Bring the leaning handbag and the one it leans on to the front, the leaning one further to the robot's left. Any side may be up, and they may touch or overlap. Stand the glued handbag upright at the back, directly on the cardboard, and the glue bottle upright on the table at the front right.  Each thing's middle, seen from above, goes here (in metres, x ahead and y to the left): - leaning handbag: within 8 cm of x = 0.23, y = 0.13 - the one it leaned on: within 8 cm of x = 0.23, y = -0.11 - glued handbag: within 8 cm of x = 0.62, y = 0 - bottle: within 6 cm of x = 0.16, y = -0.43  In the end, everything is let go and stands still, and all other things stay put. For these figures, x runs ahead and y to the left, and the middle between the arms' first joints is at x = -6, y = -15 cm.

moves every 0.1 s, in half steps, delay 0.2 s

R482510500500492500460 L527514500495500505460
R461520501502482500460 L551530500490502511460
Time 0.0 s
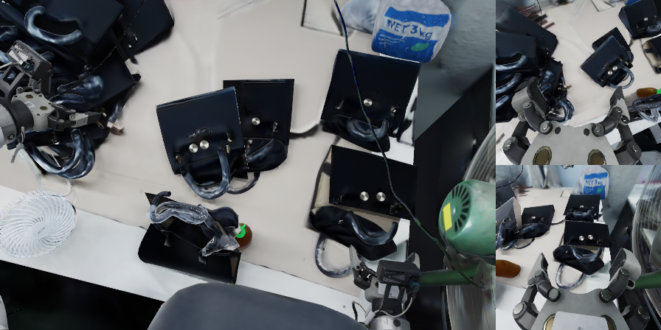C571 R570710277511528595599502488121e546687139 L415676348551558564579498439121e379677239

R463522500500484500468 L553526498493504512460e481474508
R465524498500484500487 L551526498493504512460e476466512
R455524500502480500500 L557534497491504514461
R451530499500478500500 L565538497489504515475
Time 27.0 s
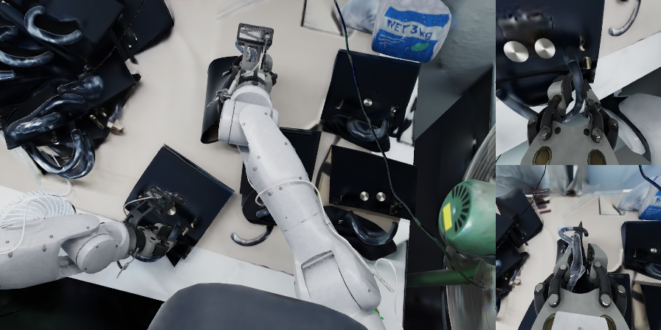C571 R505692379508548587599509486026e535665253 L452742282545588513576470442015e366636251

R495530487 L480504478499504504490
R496516493 L486504485
R497512497 L490504484
R500510498 L488506484
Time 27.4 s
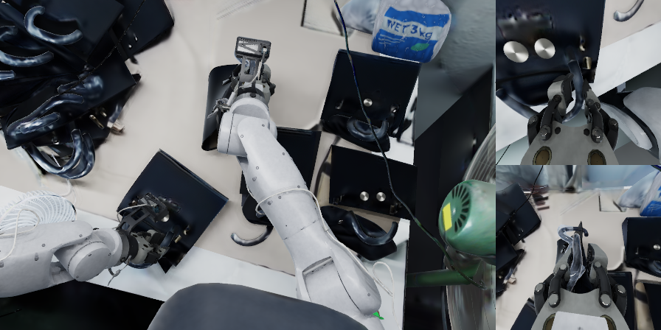C571 R504698376508548588599508487026e536669251 L448742279543590512575472440015e364634248

R500514498 L488506484499502502490
R500514498 L488506484
R498512499 L491506486499502504490
R496508499 L493504489499502502532
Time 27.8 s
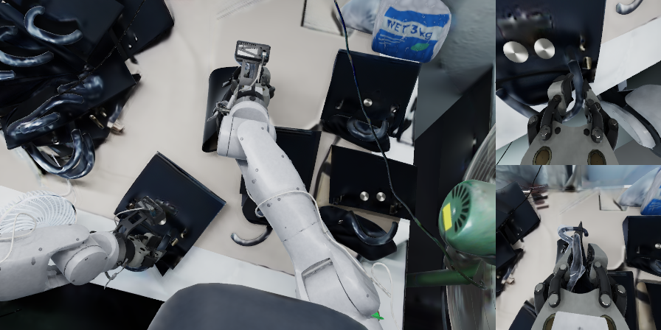C571 R504700376508547588599508486026e536670251 L446743277542590511574473439015e364634247

R496506499e505494505 L498502492498502500532
R496504499500498498526e507492504 L499500494500500500525
R502500501499498496526 L500498498500500500507
R504500501500500498521
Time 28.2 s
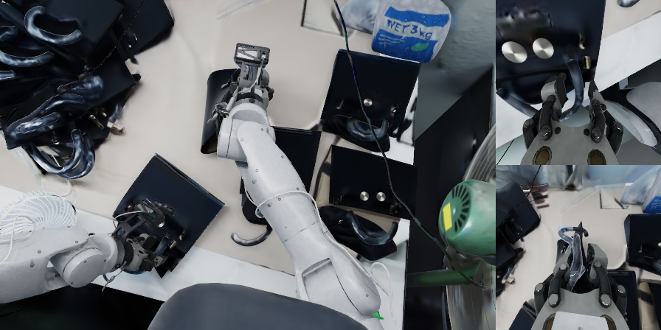C571 R503701376508547588599509487027e536670251 L445743275541591510574473438041e364633246

R502504500498500499505
R501504498
hold
hold
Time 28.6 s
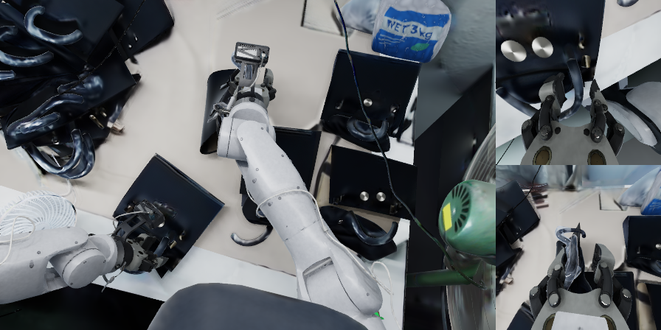C571 R504700376508547588599507487050e537669251 L445743275541591510574473438045e363633246

hold
hold
hold
hold
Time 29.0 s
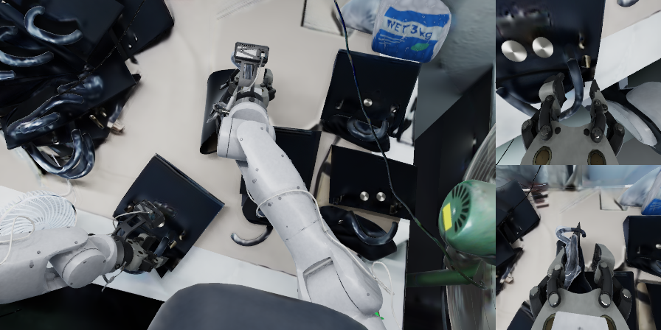C571 R504700376508547588599507487050e537669251 L445743275541591510574473438045e363633246

hold
R492482502
R486466503
R484440493 L501478506
R488428484 L503454514
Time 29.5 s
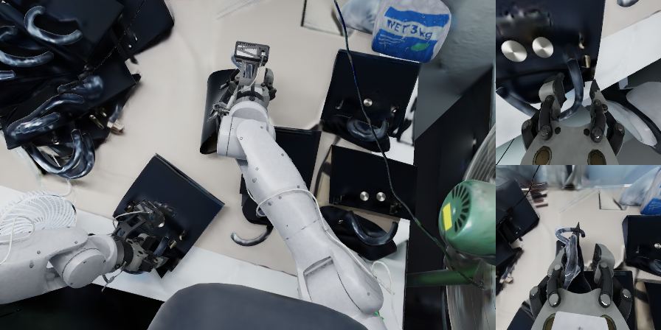C571 R504699376508548587599507487050e538669252 L445743275541591510574473438045e363633245

R500424457 L510430524
R510430430 L510420526
R522460427506498499540 L518430527504502501500
R532486435505496497540 L526444525503504503500
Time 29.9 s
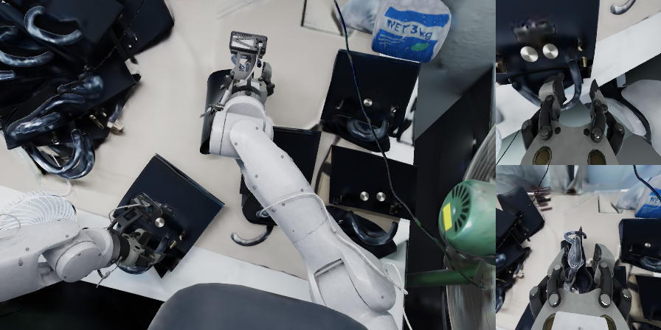C571 R502685369509549587599507486050e543669252 L445733277540591509574473439045e362630242

R541502437501498496527e551552463 L532450521
R528500461501500498508e515544468 L522468515
R524512462500498502500 L530480514503506503493
R536516453 L542484513502508508493
